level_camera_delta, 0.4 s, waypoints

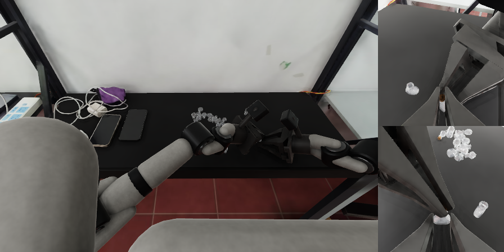R 236 470 385, -79 44 43, 48 0 88, 18. L 225 442 388, 86 41 30, 33 -1 -94, 6. Base. Camera 499, 0 72 70, 100 0 0

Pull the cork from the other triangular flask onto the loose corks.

R500500500500500500494 L500491497500501500495 B500500500
